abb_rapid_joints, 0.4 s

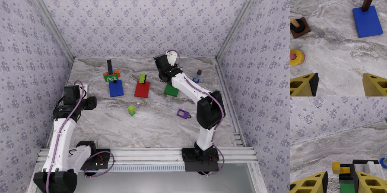R joints 30 106 88 -24 42 30, 483 -152 221, 82 -30 -49, -34 -94 1, 29. L joints 0 50 51 -51 1 1, 250 312 199, 64 1 -77, 2 -100 0, 53. Camera -169 -1 957, 50 0 -86, 0 -100 -1
T_ROB_R: MoveAbsJ [30.1,105.6,87.9,-23.8,41.7,29.9], vmax, fine, tool0;
T_ROB_R: g_MoveTo 29.2;
T_ROB_L: MoveAbsJ [0.4,49.6,51.2,-51.2,0.9,0.7], vmax, fine, tool0;
T_ROB_L: g_MoveTo 53.5;

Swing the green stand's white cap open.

T_ROB_R: MoveAbsJ [28.5,96.5,79.5,-23.7,40.6,30.1], vmax, fine, tool0;
T_ROB_R: g_MoveTo 29.8;
T_ROB_L: g_MoveTo 53.8;
